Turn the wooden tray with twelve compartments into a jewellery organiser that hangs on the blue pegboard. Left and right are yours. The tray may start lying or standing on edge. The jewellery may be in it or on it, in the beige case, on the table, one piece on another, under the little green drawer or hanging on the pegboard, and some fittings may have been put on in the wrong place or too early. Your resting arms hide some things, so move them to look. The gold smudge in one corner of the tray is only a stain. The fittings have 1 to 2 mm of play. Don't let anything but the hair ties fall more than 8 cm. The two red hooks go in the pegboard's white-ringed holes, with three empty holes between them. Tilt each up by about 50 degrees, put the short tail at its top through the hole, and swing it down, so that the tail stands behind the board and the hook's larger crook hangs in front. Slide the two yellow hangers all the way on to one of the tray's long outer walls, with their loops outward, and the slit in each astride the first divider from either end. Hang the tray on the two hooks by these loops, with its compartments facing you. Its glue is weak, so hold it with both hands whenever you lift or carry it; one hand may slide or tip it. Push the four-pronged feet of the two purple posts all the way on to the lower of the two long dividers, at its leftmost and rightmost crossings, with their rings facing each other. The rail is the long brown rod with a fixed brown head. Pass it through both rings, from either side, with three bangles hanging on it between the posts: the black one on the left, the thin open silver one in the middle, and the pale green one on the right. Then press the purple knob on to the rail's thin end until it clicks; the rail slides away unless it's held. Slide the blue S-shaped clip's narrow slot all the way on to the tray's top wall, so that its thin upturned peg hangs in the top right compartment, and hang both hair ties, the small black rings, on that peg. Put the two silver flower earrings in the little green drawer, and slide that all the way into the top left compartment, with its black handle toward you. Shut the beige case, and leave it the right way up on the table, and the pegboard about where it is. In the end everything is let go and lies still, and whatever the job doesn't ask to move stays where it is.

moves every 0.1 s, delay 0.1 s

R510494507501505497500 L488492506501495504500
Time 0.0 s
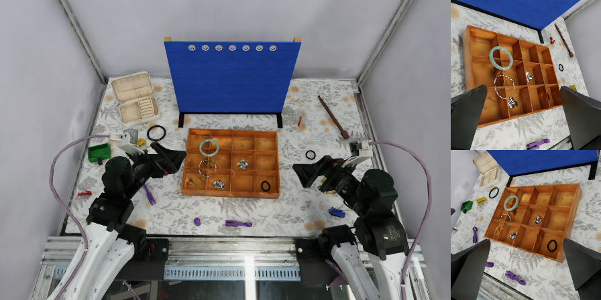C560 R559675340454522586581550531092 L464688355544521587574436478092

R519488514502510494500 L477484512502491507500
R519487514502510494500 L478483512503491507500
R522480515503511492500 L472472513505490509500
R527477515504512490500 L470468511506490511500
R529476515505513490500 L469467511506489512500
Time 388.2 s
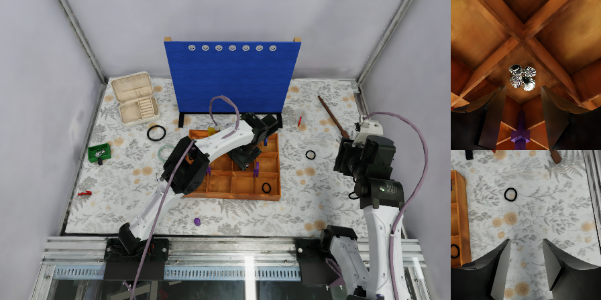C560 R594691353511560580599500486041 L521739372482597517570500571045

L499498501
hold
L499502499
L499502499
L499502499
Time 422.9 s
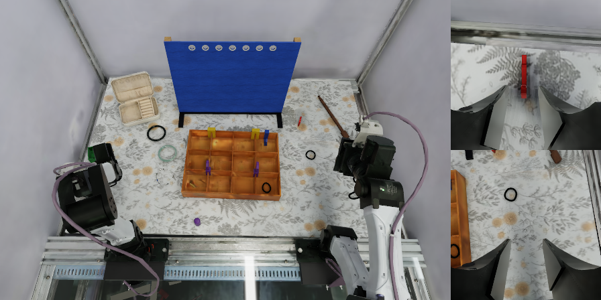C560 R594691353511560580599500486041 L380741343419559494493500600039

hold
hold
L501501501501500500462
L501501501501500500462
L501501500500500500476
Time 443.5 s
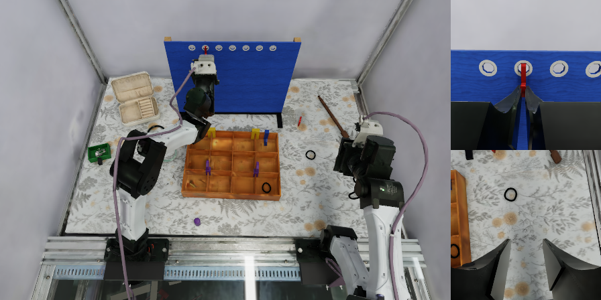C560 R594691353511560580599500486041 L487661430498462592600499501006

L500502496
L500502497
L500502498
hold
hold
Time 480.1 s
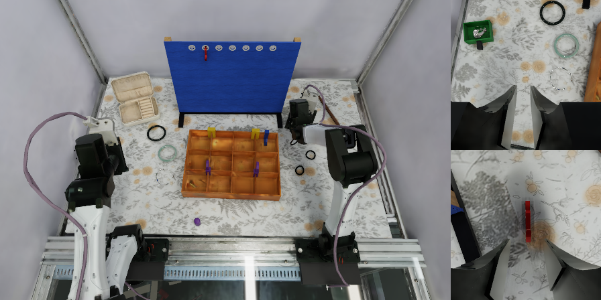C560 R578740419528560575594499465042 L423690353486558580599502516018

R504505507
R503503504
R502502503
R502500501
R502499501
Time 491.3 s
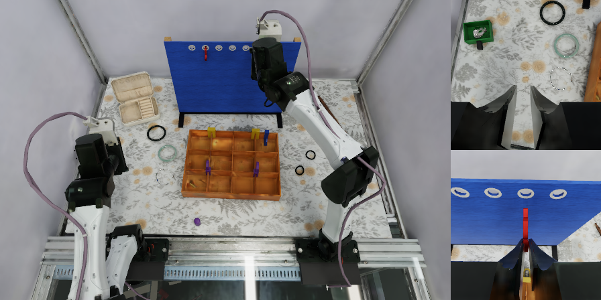C560 R530658418499533594600498502006 L423690353486558580599502516018

R499497500
R499497500
R499497500
R499497500
R499497500
R499497500
R499497500
R499498500
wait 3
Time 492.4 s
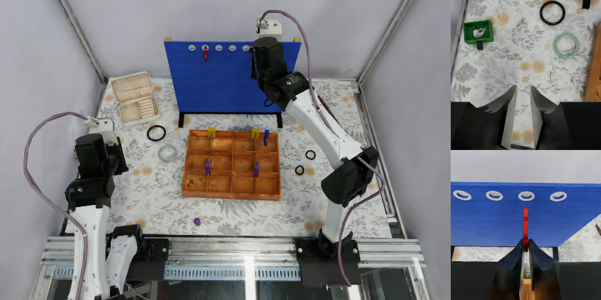C560 R530657418499532595600498502006 L423690353486558580599502516018

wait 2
R501501502
R501501505
R501501507
R500500509
R500500508
R500500506
R500501503
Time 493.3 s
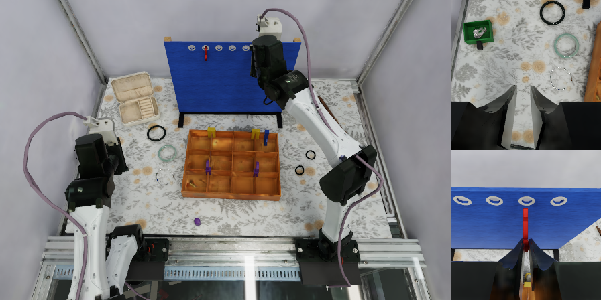C560 R530657420499532595600499502006 L423690353486558580599502516018

R501500502
R501500502
R501500502
R501500502
R501500502
R501500502
R501500502
R501500502
R501501502
R501503502
R500505500
R500504500
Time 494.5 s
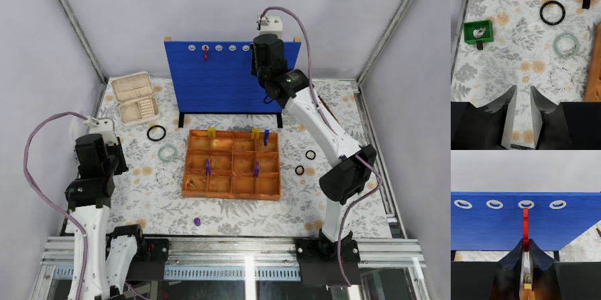C560 R530656421499531595600499502006 L423690353486558580599502516018

R500503499
R500503499
R500503499
R500503499
R500504499
R500504499
R500504499
R500504499
R500504499
R500504499
R500503500
R500503500
hold
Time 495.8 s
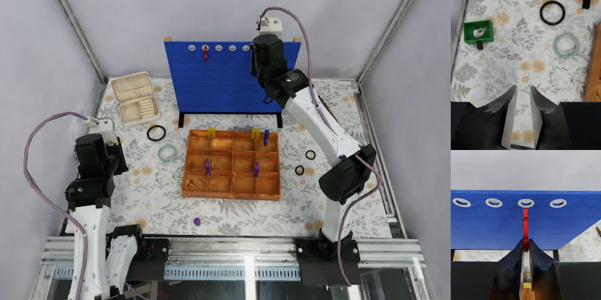C560 R530657421499532595600499502006 L423690353486558580599502516018

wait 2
R500500503
R500500505
R500500505
R501500504
hold
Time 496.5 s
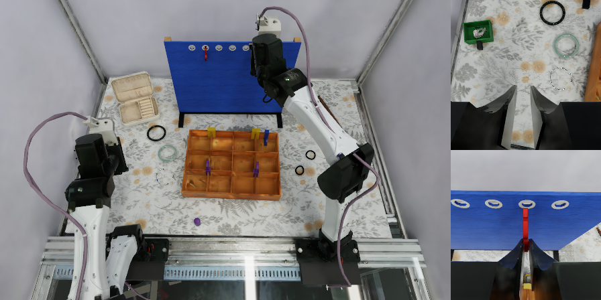C560 R530658422499533595600498502006 L423690353486558580599502516018

R500497500
R500497500
R500497500
R500498500
R500498500
R500497500
R500497500
R500497500
R500497500
R500498500
R500498500
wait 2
R500499502
R501498504
R501498505
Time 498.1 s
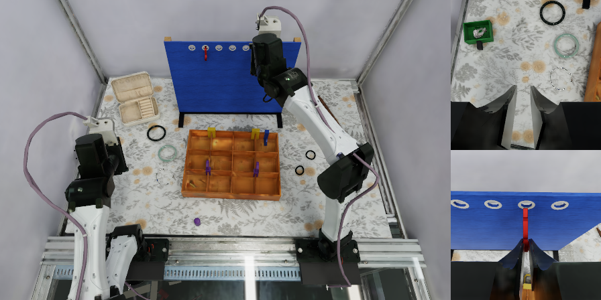C560 R530657422499532595600498502006 L423690353486558580599502516018

R501499506
R501500506
R500500507
R500499508
R500498509
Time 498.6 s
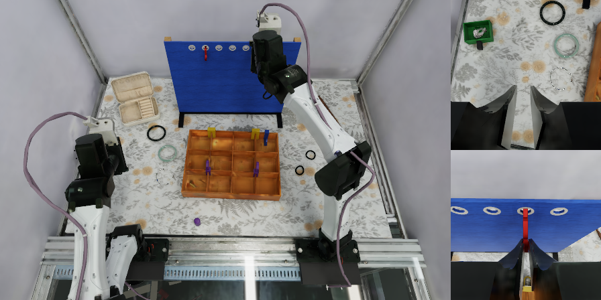C560 R530657425499533594600498502006 L423690353486558580599502516018

R500498507
R500499503
hold
hold
hold
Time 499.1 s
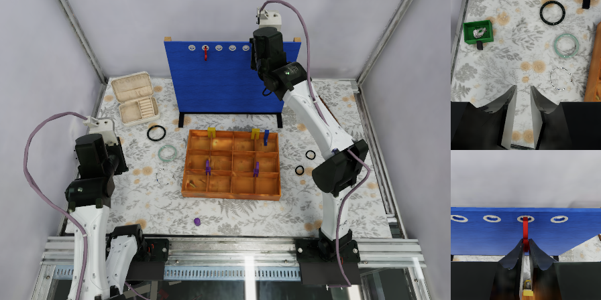C560 R530656426499532595600499502006 L423690353486558580599502516018

hold
R500501500503501500495
R500502500506501500495
R500503500511501500495
R501498498515501501495
R501499497517500500495
R502499497519501500495
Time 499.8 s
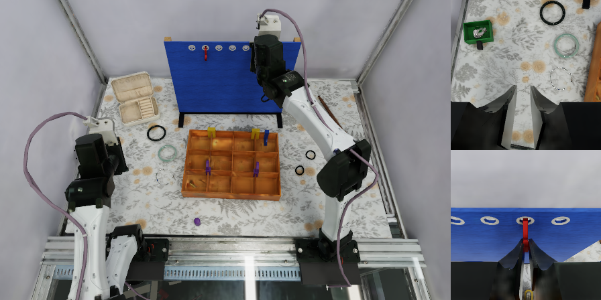C560 R530658428498521598600499502006 L423690353486558580599502516018

R502499498520502499495
R502500498520502499495
R502500499520503499495
R502498497521502500495
R502497496521502500495
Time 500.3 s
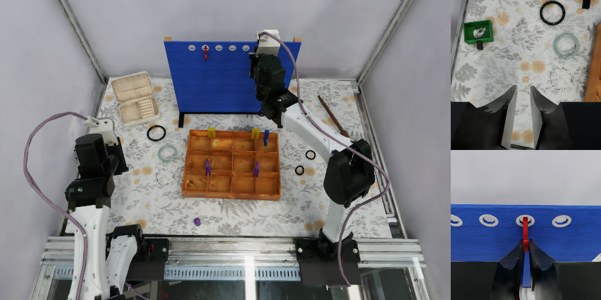C560 R530660429499498600600498501006 L423690353486558580599502516018

R502497496521501501495
R501498497521501501495
R501499498522502501495
R500499498521501501495
R501500498520501501495
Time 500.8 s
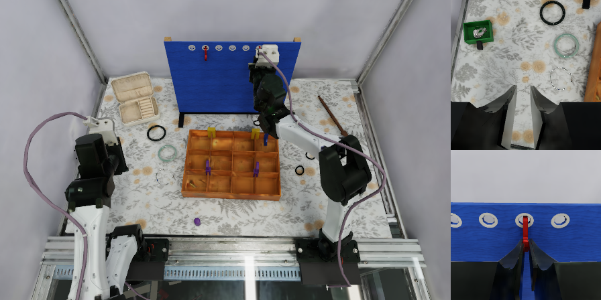C560 R530661429500475597600498500006 L423690353486558580599502516018

R501500497517501501495
R500500496515500500495
R500500496510499500495
R500500496506499499495
R500501496503498499495
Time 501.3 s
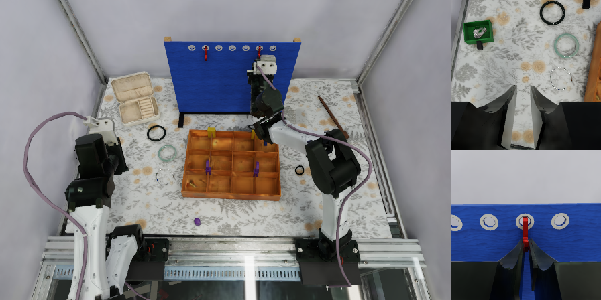C560 R530661430502461592600499498006 L423690353486558580599502516018

R500502496502498499495
R500502496
R500502496
R500502496
R500502496
R500502496
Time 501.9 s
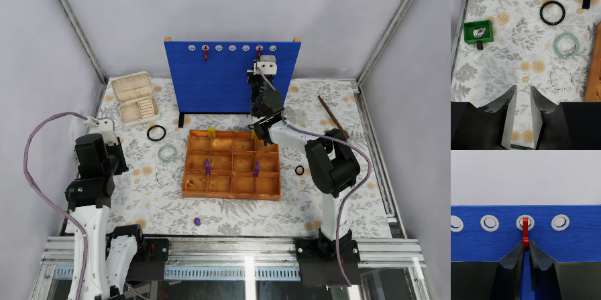C560 R530661429501460592600498498006 L423690353486558580599502516018

R500502497
R500501498
hold
hold
hold
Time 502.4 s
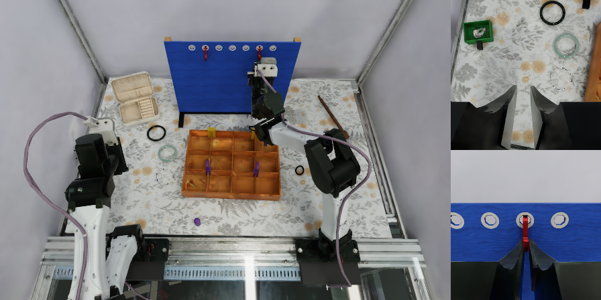C560 R530661429500459591600498499006 L423690353486558580599502516018

hold
hold
hold
hold
R500499499500500500514 L508501507494502497518
R500499499500500500514 L515503514488505495518
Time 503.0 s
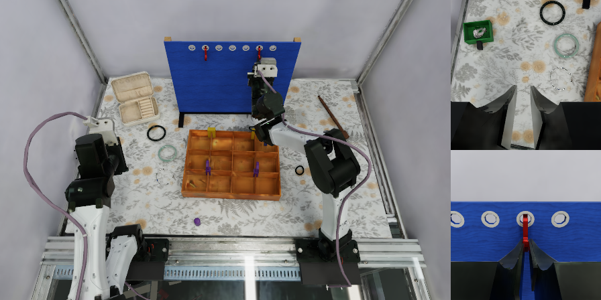C560 R530662429500459591600498499006 L423690353486559580599502516023

R500503491500500500513 L525506522481507493512
R500507482 L531509524478507491500
R498507468499500500518 L533512520478506491500
R497497457500500501518 L532513514479504492500
R494484453502500502512 L528509508483503493500
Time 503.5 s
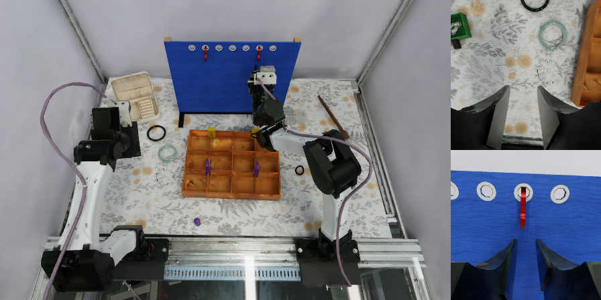C560 R531671424497465594600493500036 L432695364497579561600499506036

R491486461497498500500 L531511508482503494500
R491498474491498497500 L533516509479503495500
R494508486488499496500 L529515506482502495500
R493524495483498494500 L530520505481502496500
R491534500480497493500 L530521501480501497500
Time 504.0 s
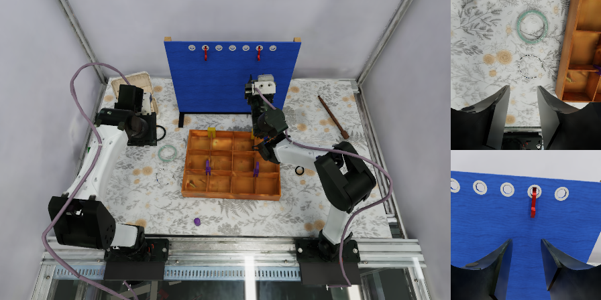C560 R528667413493469595599490505036 L443701371503590543600496502036

R491536502480497493500 L531518502482502498500
R492535502480496494500 L532523502481502499500
R492531502481496495500 L531527497480501500500
R494526502482496496500 L531526497481501500500
R495522502482496497500 L531530495481501501500
